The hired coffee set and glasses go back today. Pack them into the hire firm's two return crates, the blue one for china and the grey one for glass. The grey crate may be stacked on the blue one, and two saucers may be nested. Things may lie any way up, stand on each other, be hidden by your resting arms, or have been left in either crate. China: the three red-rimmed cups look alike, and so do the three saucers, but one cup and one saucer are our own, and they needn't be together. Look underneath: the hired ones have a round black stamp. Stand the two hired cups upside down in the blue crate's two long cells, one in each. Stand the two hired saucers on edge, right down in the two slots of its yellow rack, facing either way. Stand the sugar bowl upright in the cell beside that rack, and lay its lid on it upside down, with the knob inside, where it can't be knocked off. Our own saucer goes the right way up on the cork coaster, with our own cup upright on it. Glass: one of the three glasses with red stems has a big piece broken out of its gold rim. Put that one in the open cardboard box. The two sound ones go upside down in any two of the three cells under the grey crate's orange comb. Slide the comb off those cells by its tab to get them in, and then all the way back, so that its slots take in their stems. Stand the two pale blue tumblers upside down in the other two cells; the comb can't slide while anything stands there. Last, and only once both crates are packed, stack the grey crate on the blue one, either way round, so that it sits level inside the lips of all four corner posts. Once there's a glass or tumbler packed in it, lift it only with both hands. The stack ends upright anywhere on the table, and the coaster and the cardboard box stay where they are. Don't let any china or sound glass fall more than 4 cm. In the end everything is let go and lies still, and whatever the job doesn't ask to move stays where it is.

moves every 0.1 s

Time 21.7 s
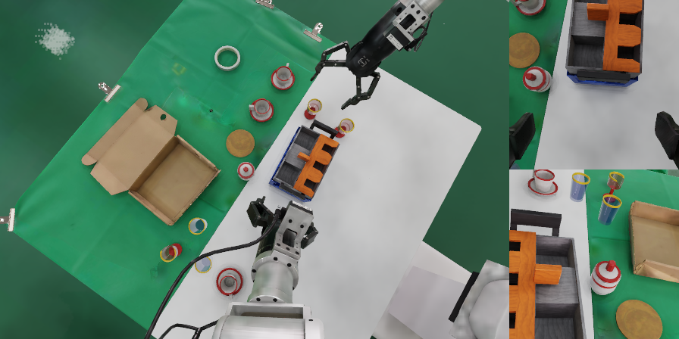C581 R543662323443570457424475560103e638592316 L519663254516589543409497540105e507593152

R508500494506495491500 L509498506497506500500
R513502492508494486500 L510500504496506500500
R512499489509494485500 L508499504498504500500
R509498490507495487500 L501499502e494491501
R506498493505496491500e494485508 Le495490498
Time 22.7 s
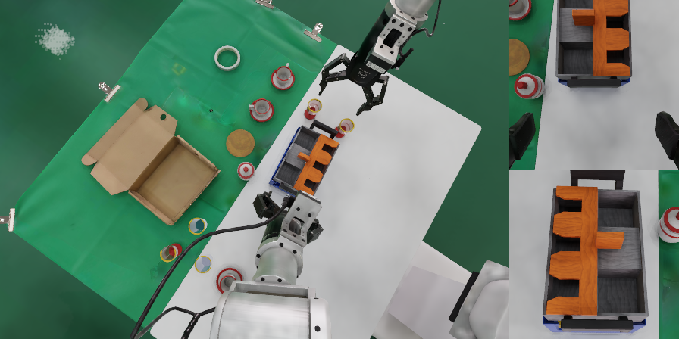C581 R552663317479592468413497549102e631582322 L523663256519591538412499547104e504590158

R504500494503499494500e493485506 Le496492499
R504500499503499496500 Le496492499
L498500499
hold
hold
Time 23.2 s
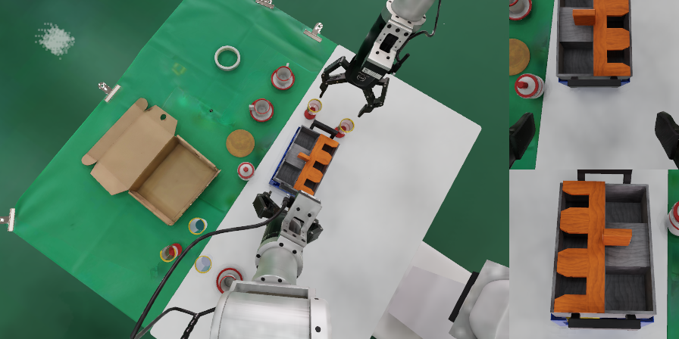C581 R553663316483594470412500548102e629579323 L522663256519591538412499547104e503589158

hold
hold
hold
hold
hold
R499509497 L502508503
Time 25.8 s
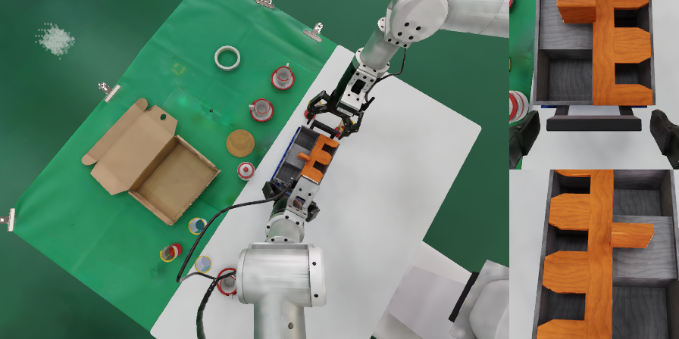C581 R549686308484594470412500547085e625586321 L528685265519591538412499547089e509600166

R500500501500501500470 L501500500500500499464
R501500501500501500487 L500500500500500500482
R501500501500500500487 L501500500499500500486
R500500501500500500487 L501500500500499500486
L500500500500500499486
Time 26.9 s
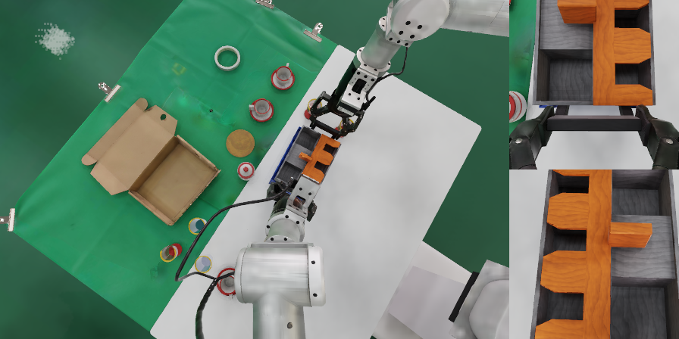C581 R550684308485594470412501548076e625586321 L528683265520591537412500547076e509599166

R495479495 L495479495
R491478489 L490479489
R486485479500501501490 L484486480501501501490
R482492472501502501490 L479493474501502501490
R486497478 L484498479
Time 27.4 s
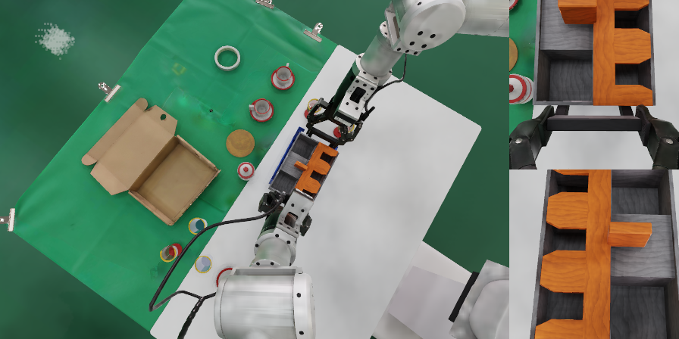C581 R545678299484594471413501550076e623585321 L523676256520590537413500549076e507595158

R487498478500501501490 L485499479
R485498472 L482500473500502501490
R487499478 L485500479
R487499477500501501490 L485501478
R485499471 L482501472500502500490
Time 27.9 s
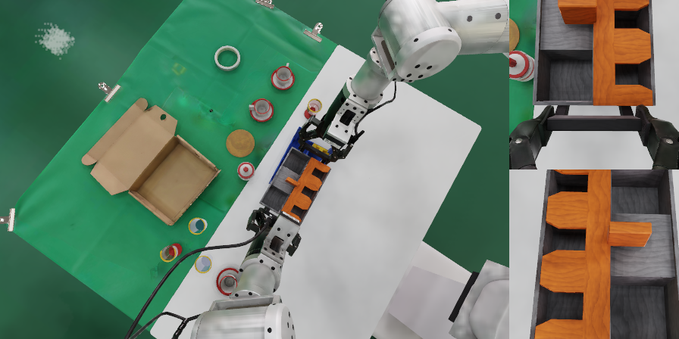C581 R539677287483594471414500552076e618587320 L515676245521590537414499551076e507591149

R488499477 L485501478
R488498478500500500490 L485501478
R485498471500501500490 L482500472500502501490
R488498477 L485500478
R488499477 L486501478
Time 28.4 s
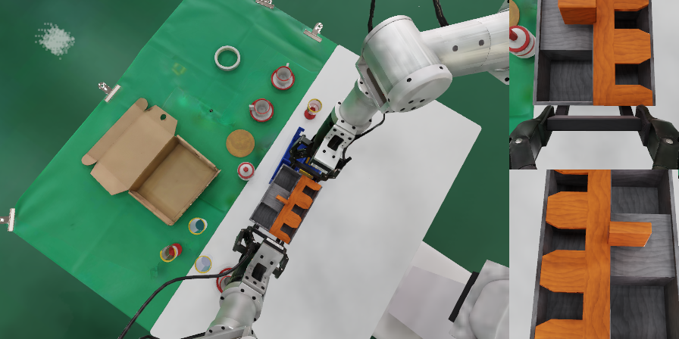C581 R532677275482594472415500553076e611590317 L508676234522590537415499552076e509587141

R485499470500501500490 L482501472500502500490
R489499476 L485501478
R489499477500501501490 L486501478499501501490
R486500471 L482502472499502501490
R489500476 L486502477
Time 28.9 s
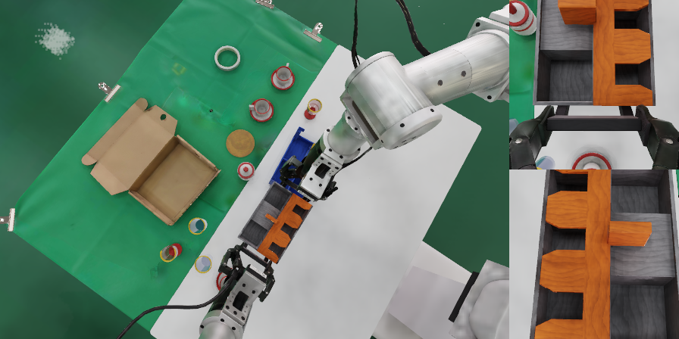C581 R526678263481594472417500556076e602594313 L501676222523591536417499555076e510584135

R489506477499500500490 L487509478
R487513473500501500490 L484515474500501500490
R491510478 L489512480
R495515486 L493516487
R494522488e499519484 L492523488
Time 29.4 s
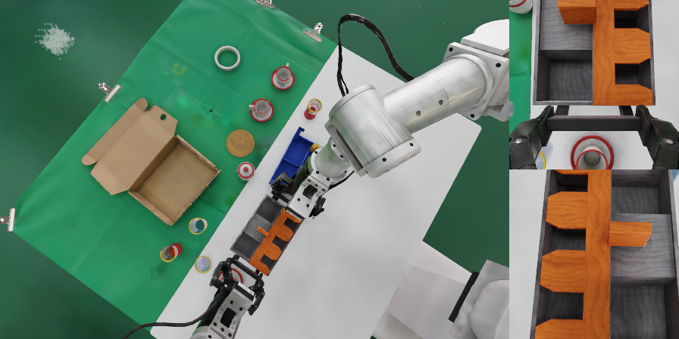C581 R521684254481594473418499557076e596598308 L495683214523591536417499556076e512584133

R498527490e503522483 L496529490500501500490
R501528493 L499530494e504516507
R502528496 L500530497e504517509
R502528497 L500529498
R502526497 L501527497
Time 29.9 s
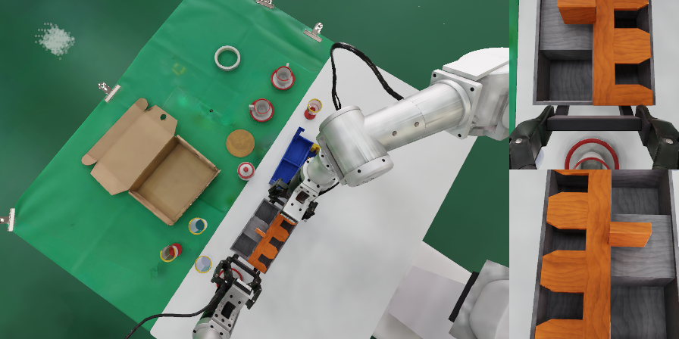C581 R520698253481594473418499557076e598605301 L494697212523590536417499556076e513591137

R502522497e505513488 L501523497
R502518498e505513488 L500519498
R502514497 L500515498
R501511498 L500512498
R501509498 L499510499
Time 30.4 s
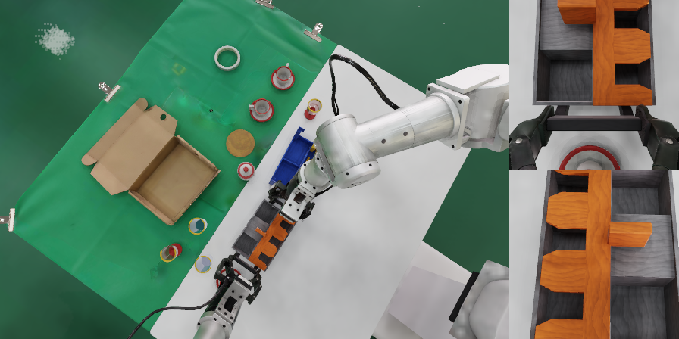C581 R520706253481594473418500557076e599609297 L494705212523590536417499556076e514594140

R501507498 L499508499
R501506498 L500507498
R500507498 L499507498
R500507498 L499508498
R501506498 L499507499
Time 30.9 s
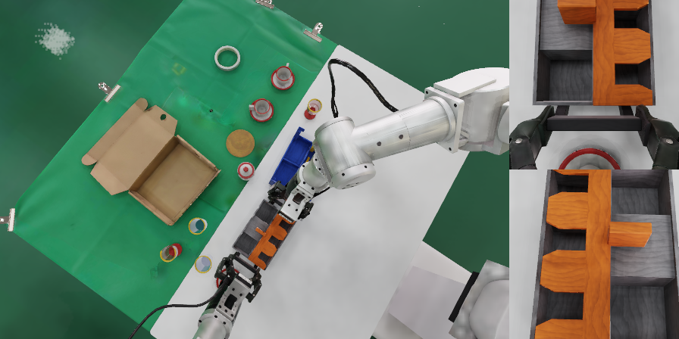C581 R520710252481594473418500557076e599610296 L494708212523590536417499556076e514596141

R501503499e503505496 L500504499
R501501498e503504496 L500502499
R501500498
hold
hold
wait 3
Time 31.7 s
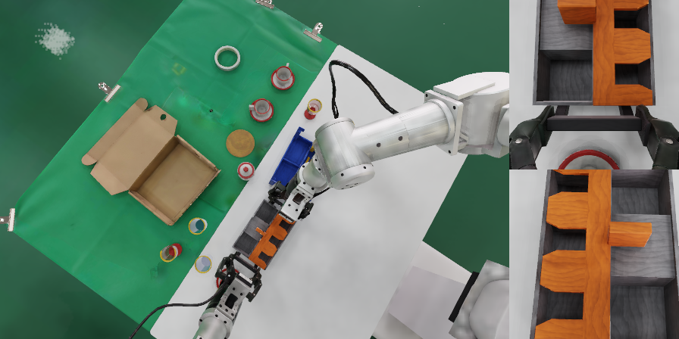C581 R521710252481594473418500557076e599611295 L495709212523590536417499556076e514596142

R500500499499501500525 L499501499499500500524
R500500499499501500525 L499500499499500500524
R500500500500500500520 L500499501500500500521
R500500500500500500506 L501499501500500500508
hold
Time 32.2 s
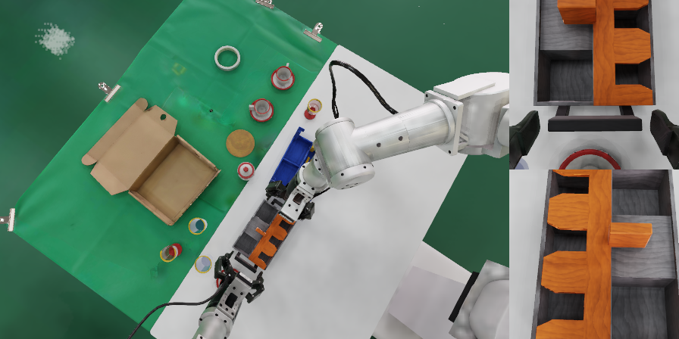C581 R521710252481594472418500557100e599611295 L494709212523591535418499557099e514596142

hold
hold
hold
R500491500 L500492500
R500481500 L500483500
R499474502 L500476503501500500500
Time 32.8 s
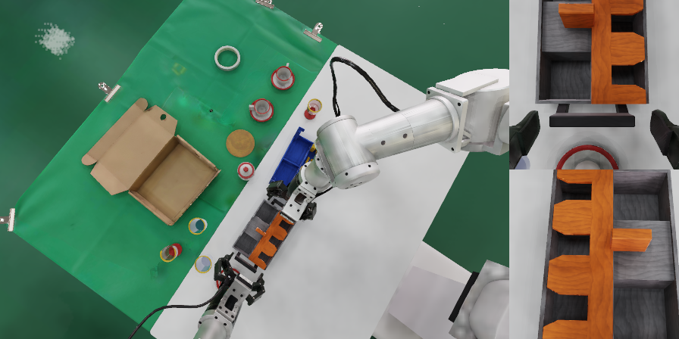C581 R521707252481594472418501557100e599611296 L495706211523591535417500556099e514595140

R499471503 L500473507
R501468507 L502472514503501499481
R503465509 L504471520504501498481
R503470510 L505470523504500498467
R501476507 L505469525504500498477
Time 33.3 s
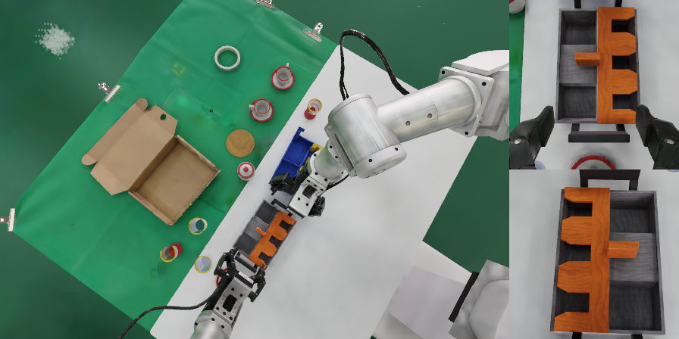C581 R523692255481594472418501557100e601606302 L497692218526589538417500556077e512591138

R500488504 L503479518503500499478
R499495502 L500489510502501500487
L501494505501501499492
L501493506
L501494506
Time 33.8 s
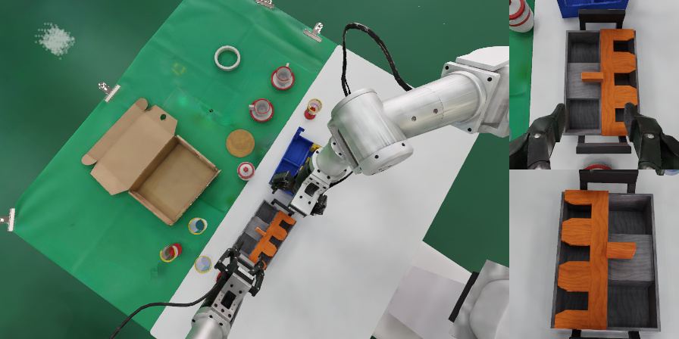C581 R523689256481594472418500557100e601605304 L498686223528587541418500557056e511590139

L501496505
Re499496504 L500498503
Re499496504 L500499502
hold
hold
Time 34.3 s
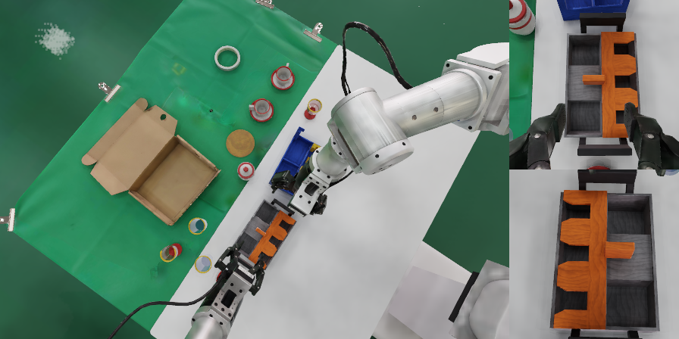C581 R523688256481594472418500557100e601604304 L498685224528587541418500557056e511590140

hold
hold
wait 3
L503508504
L505516508
L510524511
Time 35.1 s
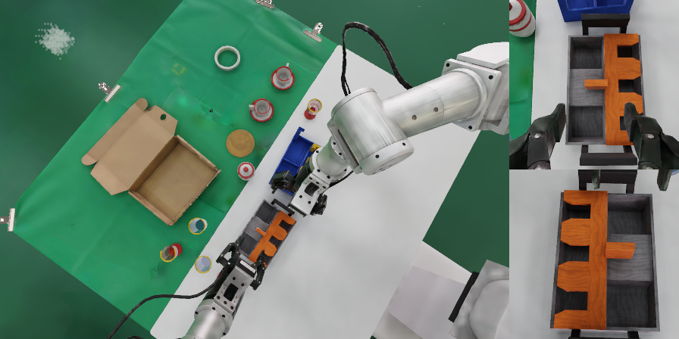C581 R523689256481594472418500557100e601604304 L499689227527587541418499557056e511592142

L512528512
L513529512
L512529511
L510524509
L509520507
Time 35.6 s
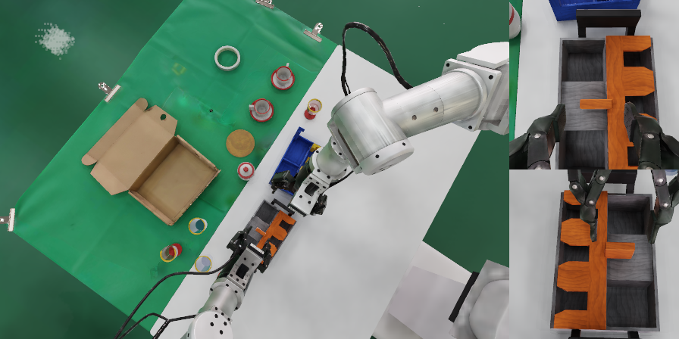C581 R523689256481594472418500557100e601604304 L504702233528587541418499557056e513598148

L506517506
L506515505
Re499496503 L504509503
Re499496503 L503504500
L501502499501500500461
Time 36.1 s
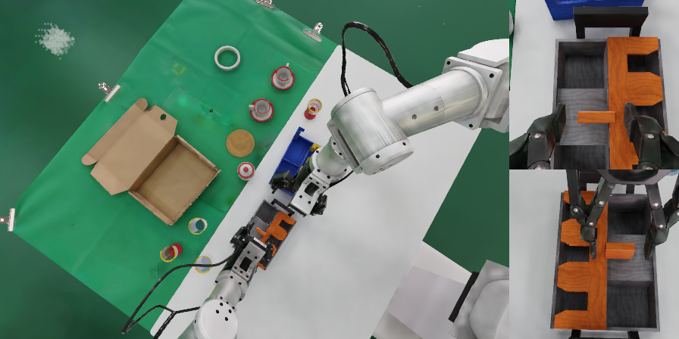C581 R523688256481594472418500557100e601603305 L506706235528587541418499557051e514601151

L501501499501500500461
L500501498500499500471
L499501498499499500484
L500500499500500500484
L500500499500500500484
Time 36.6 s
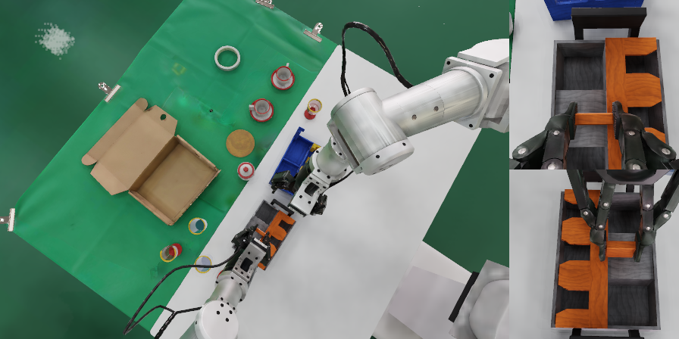C581 R523689256481594472418500557100e601603306 L506706235528587542418499557034e514601151

R504500511500501500500 L497501501
R508499521500502500500 L494502504
R510499530500503500495 L490502506
R511499532500503500494 L489502507
R512499535500504500500 L489502507
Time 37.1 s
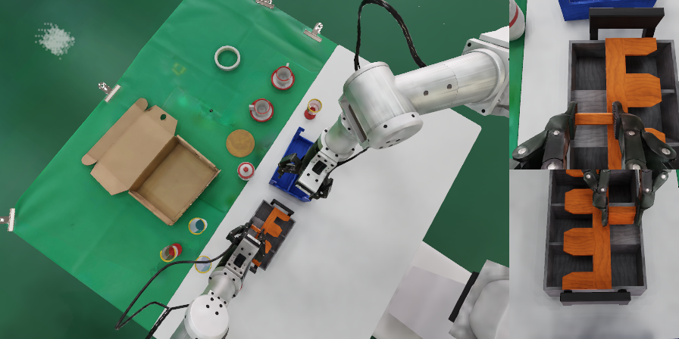C581 R527688267480594473419500559096e607601310 L502706238528586542417499556034e513601154

R512498534500504500494 L489502507
R512499534500504500500 L489502507
R512499534500503500500 L489502507
R508500523 L494502504
R507500523500503500500 L495502503
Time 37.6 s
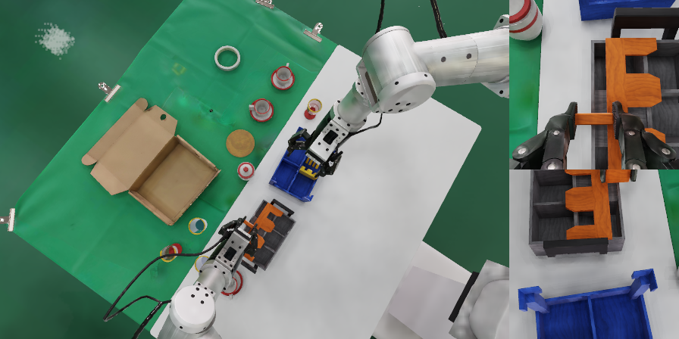C581 R533687283479594474422500563091e617596315 L496706241528586542417499556034e511601162

R510499528500503500500 L494502503
R513500537501504500500 L493502504
R508500523 L496502502
R509500523500503500492 L498502501
R511499528499503500492 L498502501
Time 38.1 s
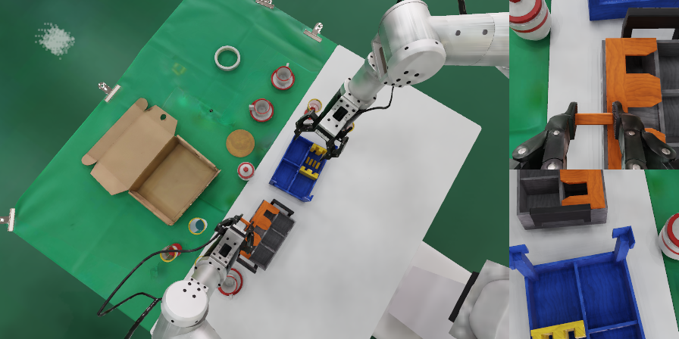C581 R539687297477594475425500566087e623593317 L494706243528586542417499556034e510600166

R513500537500505499495 L497502502
R508500524500504500500 L497501502
R508500523 L497501501
R511500529500502500500 L498502501
R513499537500505499500 L498502501
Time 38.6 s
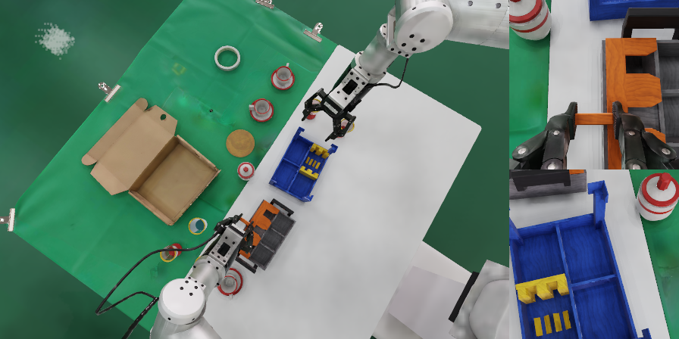C581 R543687309476594475428500569083e628590318 L493706243529586542417500556034e510600167

R508499524500503499500 L498501501
R508499524501503500492 L498501501
R510499529500503500492 L498501501
R513499537500504500494 L498502501
R508499524500503500500 L498502501
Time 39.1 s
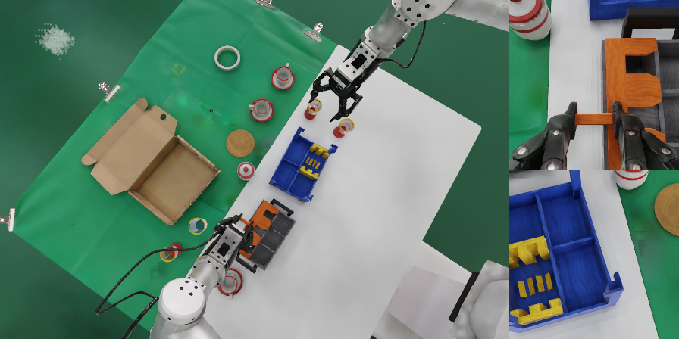C581 R549686325475594477431500573076e629588320 L493706243529586542417500556034e510600167

R508499521500503500500 L498501501
R508498521500502500500 L498501501
R509499524500503499500 L498501501
R506499519 L498501501
R504499514500502500500 L498502501
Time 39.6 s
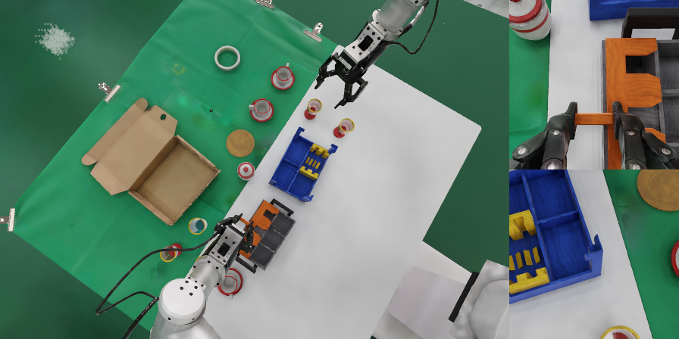C581 R553686335475594478434500575076e629586320 L493706243529586542417500556034e510600167

R502499508 L498502501
R502499507500501500495 L498501501
R502499508500501500495 L498501501
R502499507 L498501501
R501499506499501501500 L498501501
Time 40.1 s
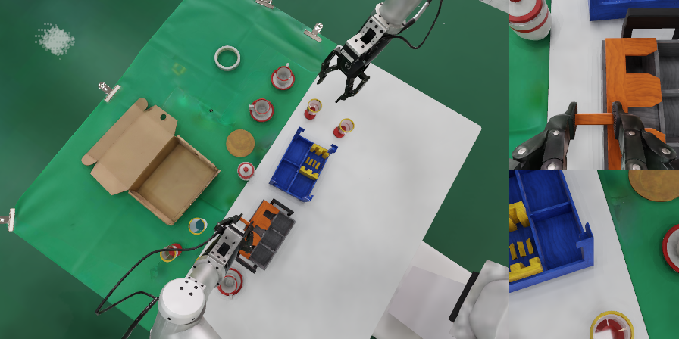C581 R554685338475594479435500576072e629586321 L493706243529586542417500556034e510600167

R501500506 L498502501
R502500507 L498502501
R501499504 L498501501
L498501501
L498501501
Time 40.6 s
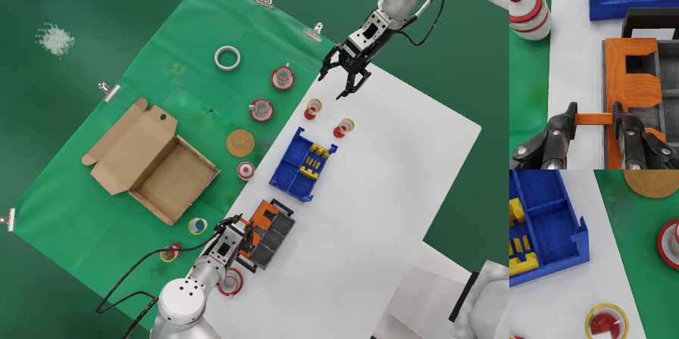C581 R555685341474594478435500576071e628586321 L493706243529586542417500556034e510600167

L498501501
L498501501
L498501501
L498502501
L498501501
L498501501
L498501501
L498501501
L498501501
L498501501
L498501501
L498501501500500501522
L498501501500500501522
L499501501500500501518
L501500501500500500507
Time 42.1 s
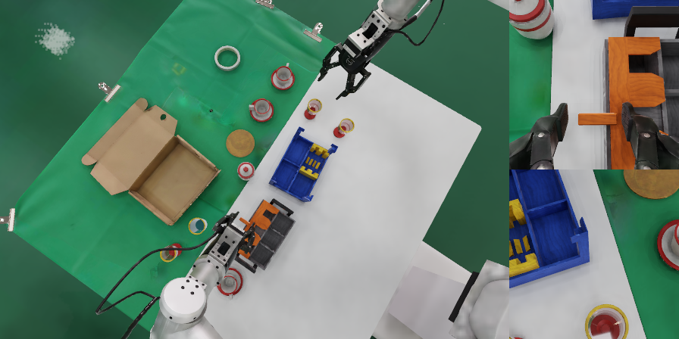C581 R555685341474594478435500576071e627586321 L493707244527587542417499556053e510600167

hold
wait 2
R497509498 L500490500
R495518496 L500480500
R495527494500501499500 L498474499
R495532494 L498472499
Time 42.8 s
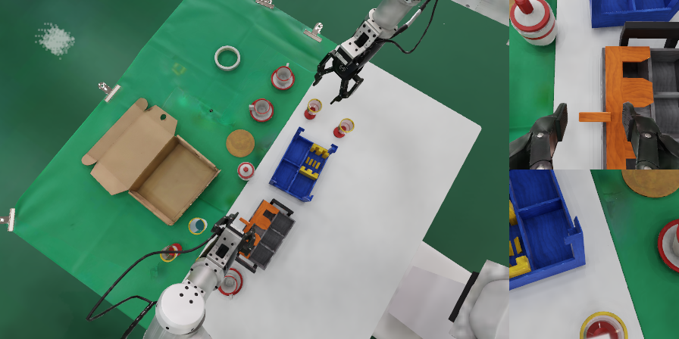C581 R552691340473594478436499577071e625588320 L493700243528587542417500556053e509598163

R494533493 L496468496
R495532494 L494465494
R499519496 L494478497
R500515497 L496484499
R498517498 L498483497
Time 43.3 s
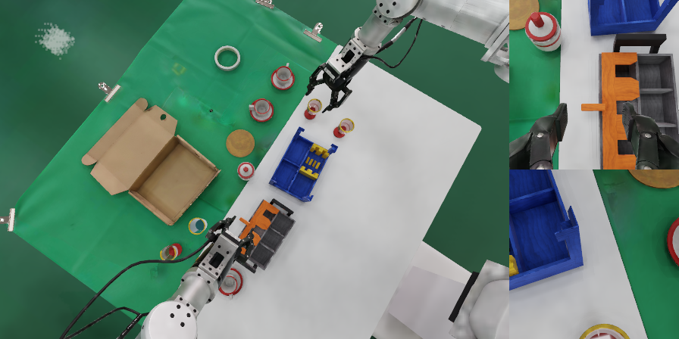C581 R549703337473594478436500577071e619593317 L492688241528587541417500556053e506593157

R498519496 L496487499
R499517497 L497495501
R501510498
R502504500
R502502501501500499461
